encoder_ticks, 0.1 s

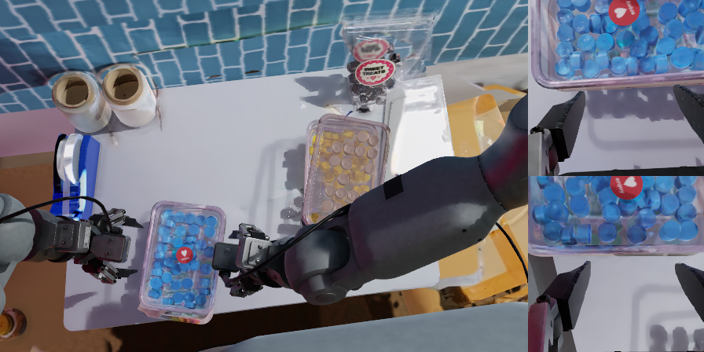R joints -8 69 -97 96 66 -22 29, 233 81 94, 18 40 -90, 97 -25 9, 71. L joints 64 -42 1 -85 20 -11 57, 269 236 93, -2 -44 -90, -97 22 -8, 70. Camera 110 36 1221, 22 -3 -97, -12 -99 0
1960,2836,942,3142,2798,1803,2373,71,2782,1574,2060,1077,2273,1924,2702,70

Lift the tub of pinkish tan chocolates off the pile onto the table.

2009,2783,944,3227,2808,1776,2379,70,2782,1591,2048,997,2255,1986,2736,70
